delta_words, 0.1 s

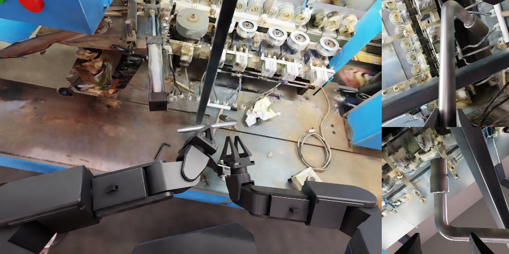R 197 604 261, -15 -26 95, -85 -46 -26, 38. L 97 516 251, 41 29 86, -38 92 -13, 14. Camera 766, 8 89 44, 100 -9 0

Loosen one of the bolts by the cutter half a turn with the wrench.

R right 2 up 2 away 2 tipnear 2 ccw 1 tipleft 3 open 2 L left 7 up 9 near 3 tipnear 2 ccw 2 tipright 2 close 14
